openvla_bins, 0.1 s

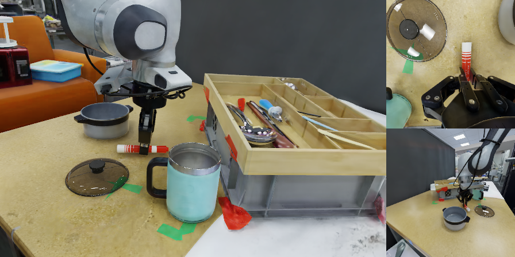R -117 46 638, -17 89 42, -6 -43 90, 17. Camera 344, 8 -90 -43

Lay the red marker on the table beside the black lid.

128 128 128 128 128 128 1
